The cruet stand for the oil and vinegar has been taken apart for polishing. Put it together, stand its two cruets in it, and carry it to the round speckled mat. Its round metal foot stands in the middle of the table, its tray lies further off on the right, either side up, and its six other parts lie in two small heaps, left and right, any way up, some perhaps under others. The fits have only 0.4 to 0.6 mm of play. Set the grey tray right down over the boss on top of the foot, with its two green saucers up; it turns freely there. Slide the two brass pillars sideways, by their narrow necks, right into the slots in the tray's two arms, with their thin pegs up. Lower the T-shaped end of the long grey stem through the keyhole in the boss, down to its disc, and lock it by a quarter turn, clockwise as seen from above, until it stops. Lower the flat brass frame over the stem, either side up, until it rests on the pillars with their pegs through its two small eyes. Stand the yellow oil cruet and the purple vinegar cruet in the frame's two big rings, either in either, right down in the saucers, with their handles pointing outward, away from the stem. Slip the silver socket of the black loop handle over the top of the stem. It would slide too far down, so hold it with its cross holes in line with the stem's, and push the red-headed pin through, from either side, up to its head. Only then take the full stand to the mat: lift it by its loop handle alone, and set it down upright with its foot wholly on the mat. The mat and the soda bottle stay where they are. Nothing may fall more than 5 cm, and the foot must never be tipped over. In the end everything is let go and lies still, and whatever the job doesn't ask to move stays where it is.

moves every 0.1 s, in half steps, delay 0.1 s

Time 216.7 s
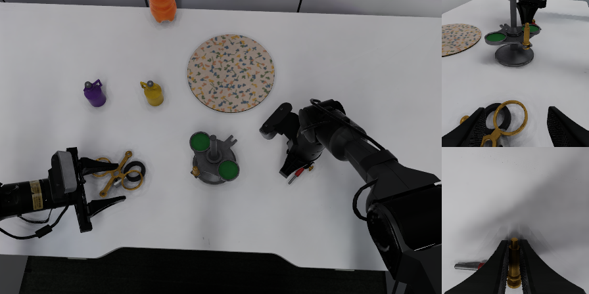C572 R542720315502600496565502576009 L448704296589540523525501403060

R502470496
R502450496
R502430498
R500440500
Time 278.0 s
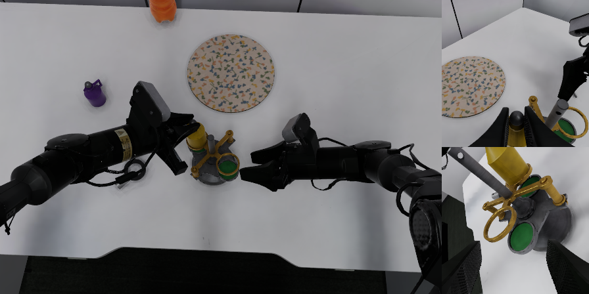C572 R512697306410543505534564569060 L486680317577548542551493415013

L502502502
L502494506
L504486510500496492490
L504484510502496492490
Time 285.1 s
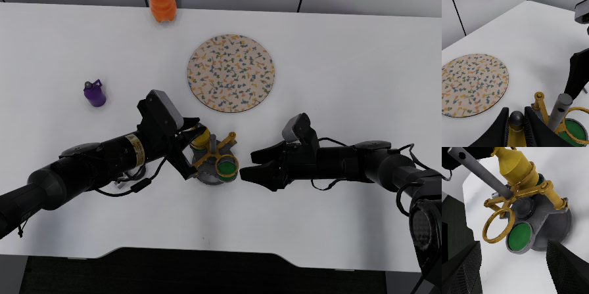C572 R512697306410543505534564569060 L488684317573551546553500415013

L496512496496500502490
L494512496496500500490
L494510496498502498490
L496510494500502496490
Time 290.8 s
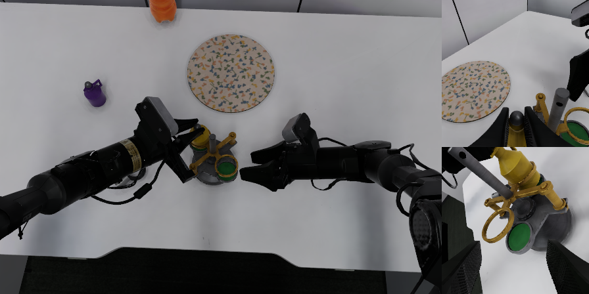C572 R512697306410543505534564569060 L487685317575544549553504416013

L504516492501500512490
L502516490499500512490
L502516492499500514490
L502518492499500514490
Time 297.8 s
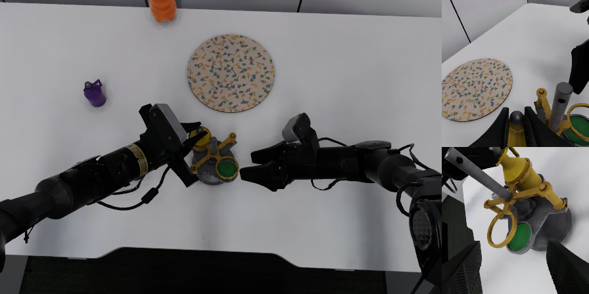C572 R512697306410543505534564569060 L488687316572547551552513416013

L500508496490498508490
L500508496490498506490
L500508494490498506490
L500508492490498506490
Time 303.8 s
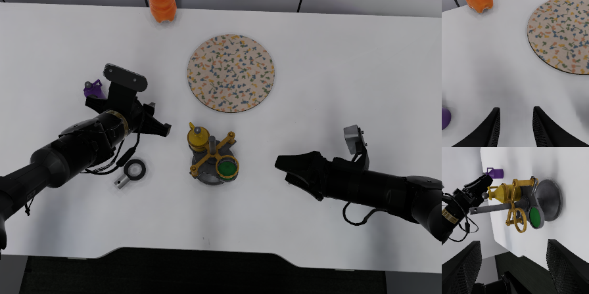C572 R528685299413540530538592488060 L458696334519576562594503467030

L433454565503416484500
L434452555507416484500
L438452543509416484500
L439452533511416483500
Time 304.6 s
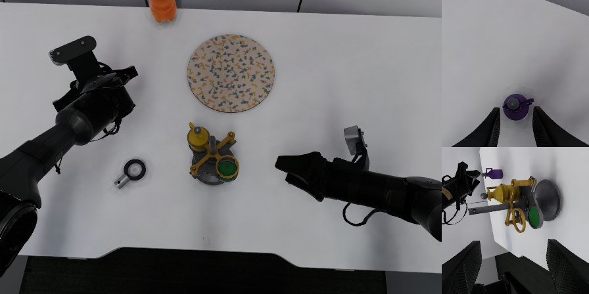C572 R528686299413540530538592487060 L433694343459576551584508554030

L501464514515472483500
L513466519515486483500
L521468521515496481500
L523468523515498481500
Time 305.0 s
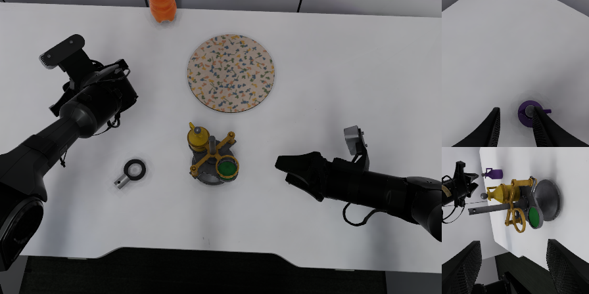C572 R528686299413540530538592487060 L429693342451575545574509567030

L523468523515500481500
L525468523515500483500
L521472521515500485500
L517474515512500489500
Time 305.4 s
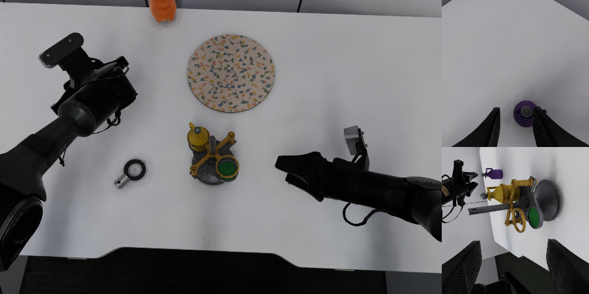C572 R528686299413540530538592487060 L431692344453575546574504568030

L508482510508500494500
L504492504
hold
hold
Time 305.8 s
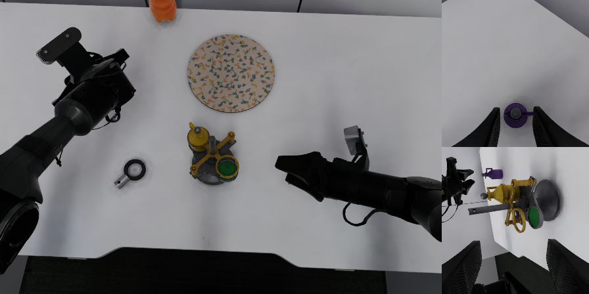C572 R528686299413540530538592487060 L432689345456575549573498568030

hold
hold
L494524502
L490548506498500500500
L490558508
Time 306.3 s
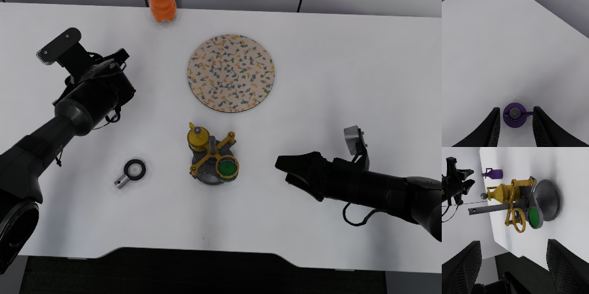C572 R528686299413540530538592487060 L432690345456575550573497568030

L486564509496500502500
L488554505
L490544502
L494530502
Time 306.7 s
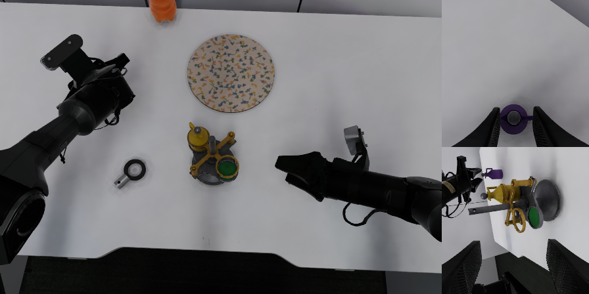C572 R528686299413540530538592487060 L431698347457576549573496569030

L496520500
L496514498
L496512498
L496512498498502504469
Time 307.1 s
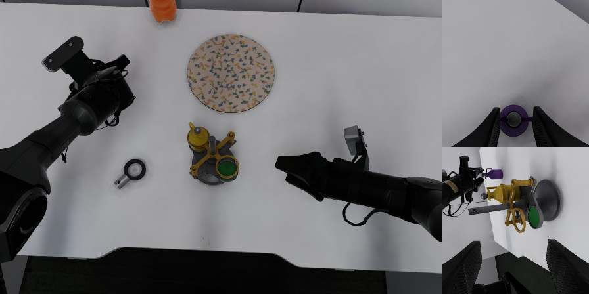C572 R528686299413540530538592487060 L431699347457576549572496569030

L496512498498502504469
L496512498498500502484
L498512498498500502488
L498510496496500500488
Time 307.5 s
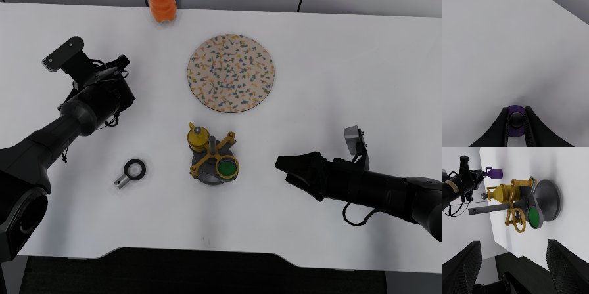C572 R528686299413540530538592487060 L431699347457575550573497568013

L498510496496500500488
L498492496
L498474496
L498452496
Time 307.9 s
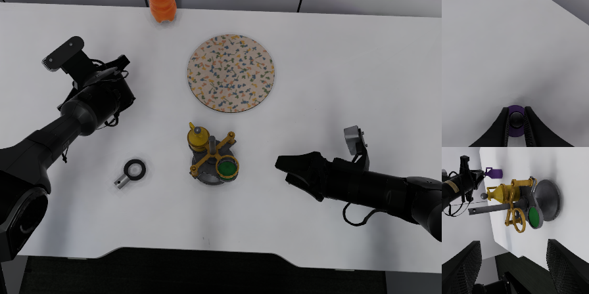C572 R528686299413540530538592487060 L430699348457575550573497568013

L498434496
L498436498
L500444504506498498490
L500458504508498498490
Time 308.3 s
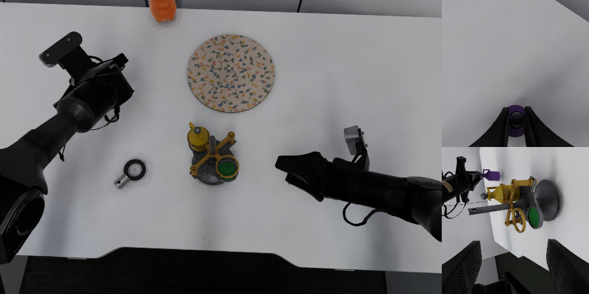C572 R528686299413540530538592487060 L430696346456577547573501568013

L500466504506498498490
L502466504506498498490
L502466504506498498490
L502470504506498498490
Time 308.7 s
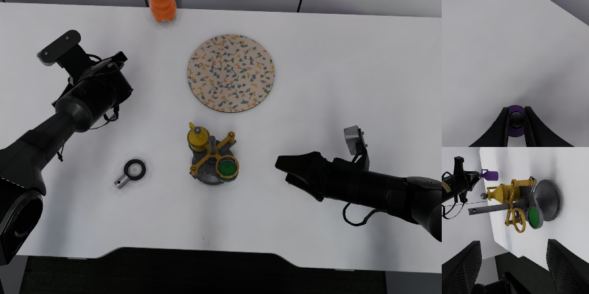C572 R528686299413540530538592487060 L430694347456576547573500568013

L500482502
L500492502
hold
hold
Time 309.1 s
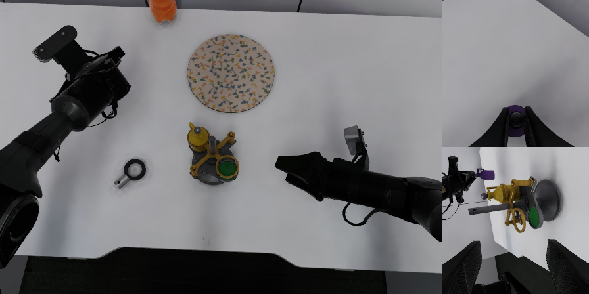C572 R528686299413540530538592487060 L430691347456576549573498569013

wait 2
L508472490504502500490
L513444479506504500490
L526408459510510498490
L540388444512516497490
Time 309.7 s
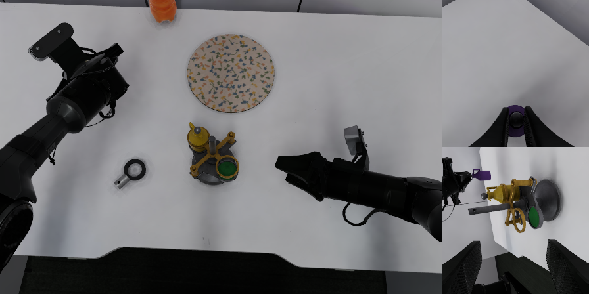C572 R528686299413540530538592487060 L431685346457574551573495568013

L555384430512526499490
L563388423510532500490
L570400413508542502490
L574406409506548504490
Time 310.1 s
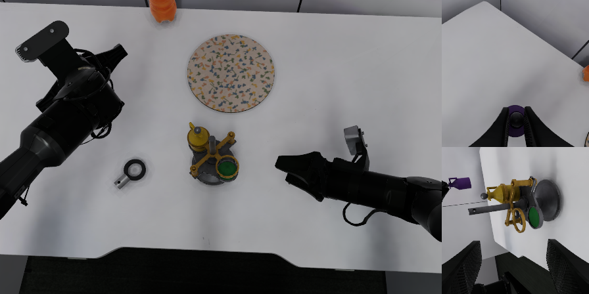C572 R528686299413540530538592487060 L439664335466571562582489557013

L584422402506558506490
L590432398504566508490
L599450396505576514490
L608462397505584516490
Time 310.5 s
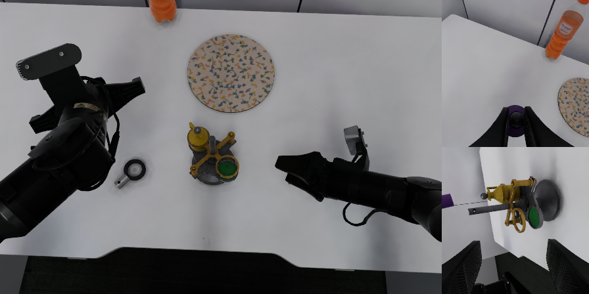C572 R528686299413540530538592487060 L451649318486567573596490527013

L620480405507588518490
L626494412507590520490
L637514422507588524490
L643528428507586526490
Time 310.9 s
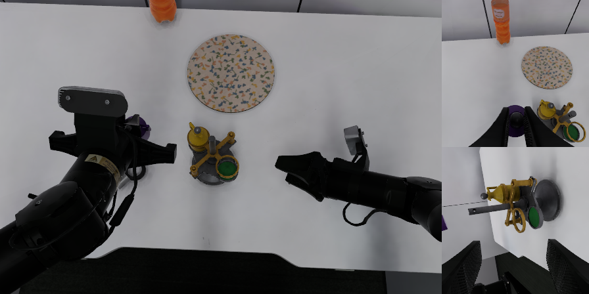C572 R528686299413540530538592487060 L468645302515566574598500480013

L648550445505578524490
L648574461503570526490
L636598488499554524490
L622606505497540520490
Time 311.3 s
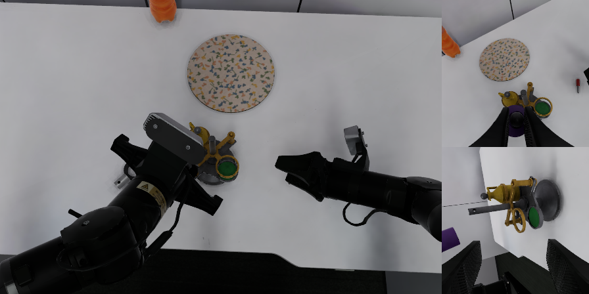C572 R528686299413540530538592487060 L489653295534568565580515442013

L593598518495524514490
L571588523492514510490
L543572518496508504490
L527562513
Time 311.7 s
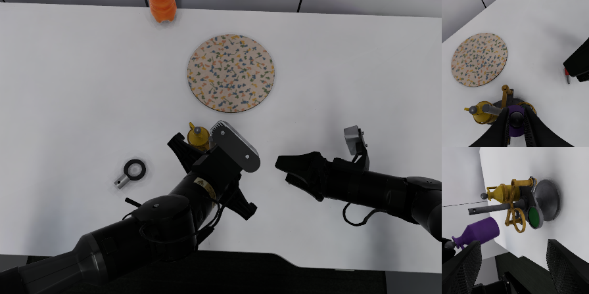C572 R528686299413540530538592487060 L502668297535574558570520432013

L516540505
L512524501
L508514500
L508512498
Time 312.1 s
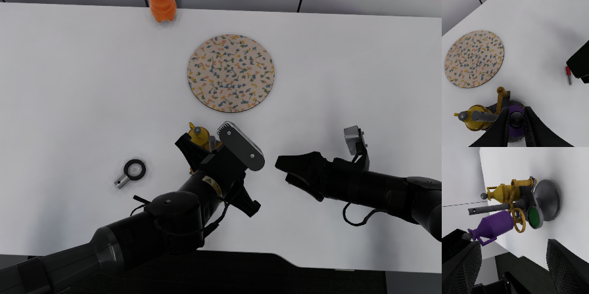C572 R528686299413540530538592487060 L503673299535574558570520432013

L508512498
L508512498
L506512498
L504508498
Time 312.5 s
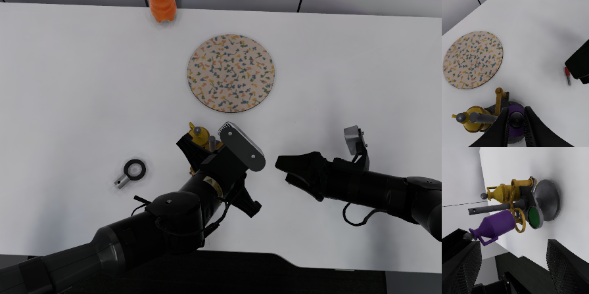C572 R528686299413540530538592487060 L504674299536574557570520431013

L502504500
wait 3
L500506500498500500490
L500512500496500498490
L500512500494500498490
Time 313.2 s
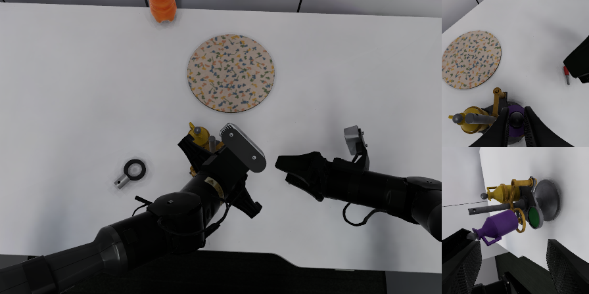C572 R528686299413540530538592487060 L504675299536574557569519431013

L500512498494500496490
L500508498494498496490
L500506496494500496490
L500504498494500496490
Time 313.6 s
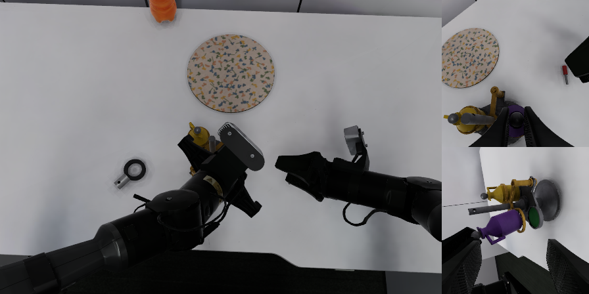C572 R528686299413540530538592487060 L504676299537574555570516431013

L498502500494500494490
L498500500494500494490
L498500500494500494490
L498498500494500494490
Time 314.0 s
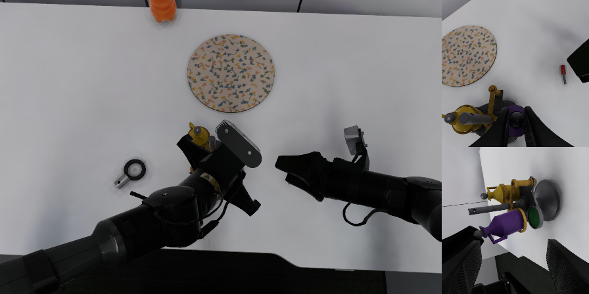C572 R528686299413540530538592487060 L504677299539575553570513430013

L498498500494500494490
L496498500494500494490
L496496500494500494490
L496496500494500492490
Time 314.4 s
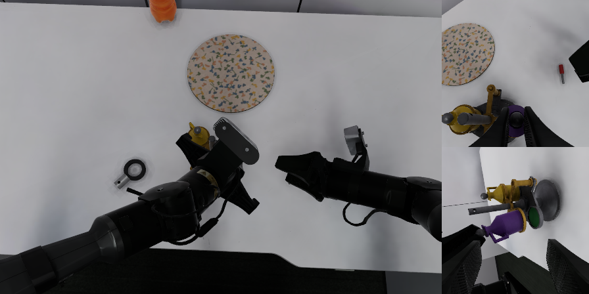C572 R528686299413540530538592487060 L504678299540576551570510430013

L494498502494500492490
L494498502494500492490
L496496502494500492490
L496494502496500492490
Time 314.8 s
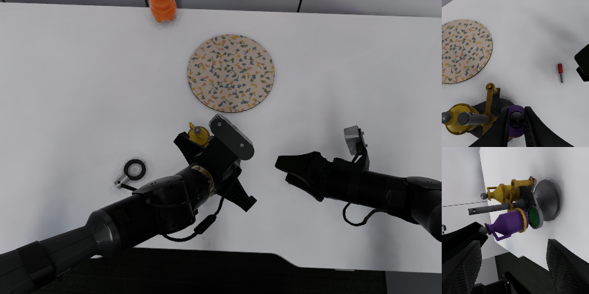C572 R528686299413540530538592487060 L503679300542577548571505429013

L498492500
L498490498
L500488498
L500488498
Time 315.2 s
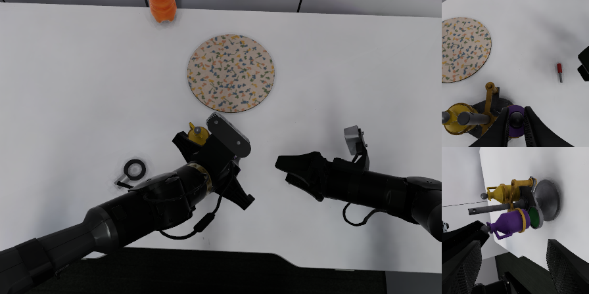C572 R528686299413540530538592487060 L503680300544577547571503429013

L500488498
L500488500
L500490500
L502494500
L502496500
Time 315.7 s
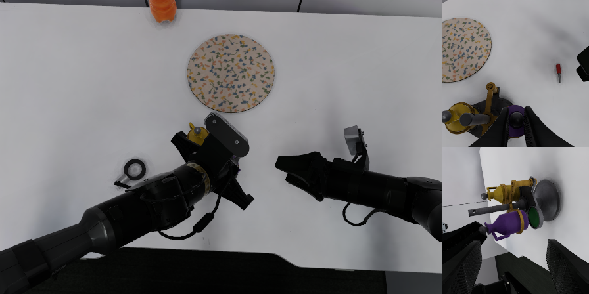C572 R528686299413540530538592487060 L502679300544576547571502429013

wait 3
L498506502500500496490
L496514502498500492490
L496522504498500492490
L496526504496500492490
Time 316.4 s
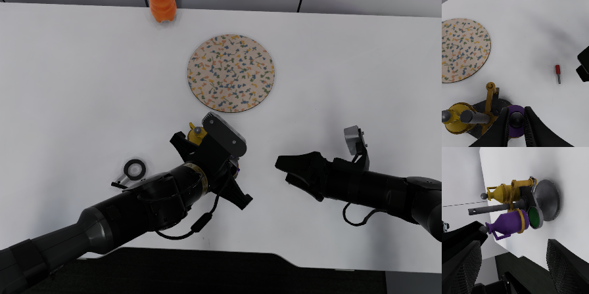C572 R528686299413540530538592487060 L502680300546575547571500429013

L496524504494500492490
L496524506492500494490
L496522506490500494490
L496522504490500494490
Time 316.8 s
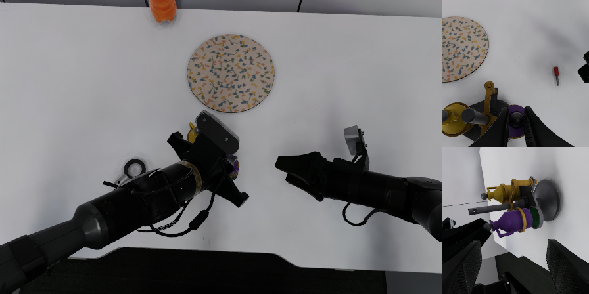C572 R528686299413540530538592487060 L502681301550574545571495430013

L496522500494500494490
L498522498500500496490
L500520496504500500490
L502518494506500502490
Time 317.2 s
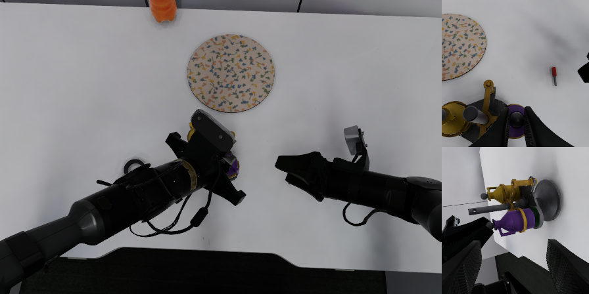C572 R528686299413540530538592487060 L501683301553573543571491430013

L504514494506502506490
L506514494504502510490
L506512498501502512490
L504514500497500514490
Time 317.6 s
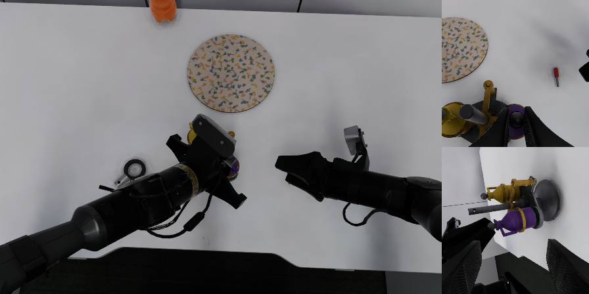C572 R528686299413540530538592487060 L501683301552572546571495429013

L502514502493500512490
L500518502488500511490
L498518502488500505490
L496518504488498501490
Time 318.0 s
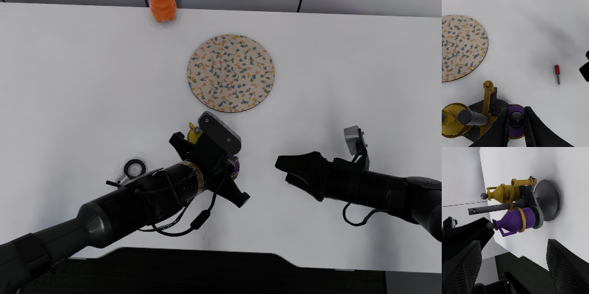C572 R528686299413540530538592487060 L502682301549575544570496429013

L496518504490498496490
L496518502494500494490
L498518500
L498518496500500498490
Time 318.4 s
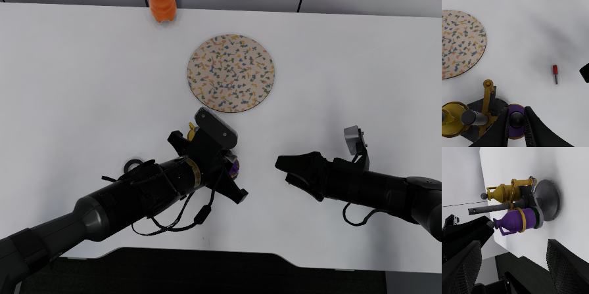C572 R528686299413540530538592487060 L501683302551575542570491430013

L502514496502500502490
L502514496504500504490
L504512494504502506490
L502512496
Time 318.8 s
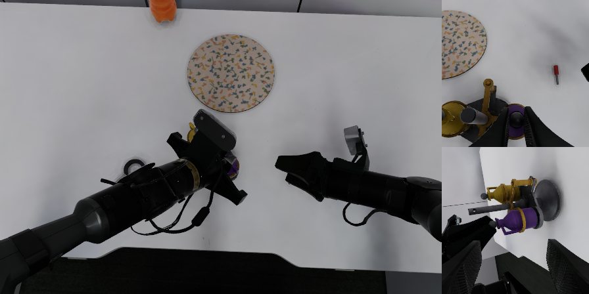C572 R528686299413540530538592487060 L501684301551574543571492430013

L502512496
L500512496
L500512496
L500512496
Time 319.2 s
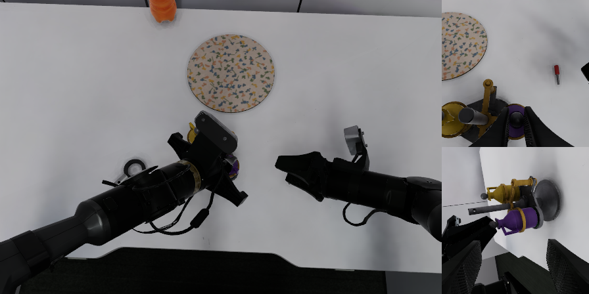C572 R528686299413540530538592487060 L501684301551574544571493429013

L500510498
L502508498
L500506498
hold
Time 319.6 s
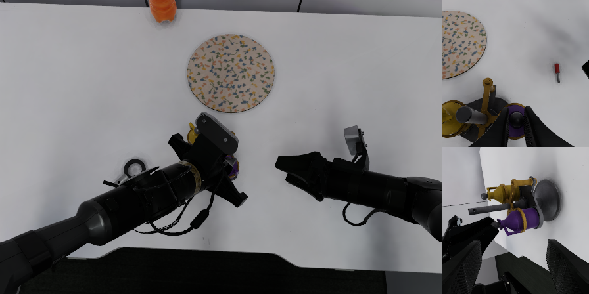C572 R528686299413540530538592487060 L501685301550575543570494429013

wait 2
L500504498500498502490
L502504498504500502490
L502506500502500504490
L500504500502500504490
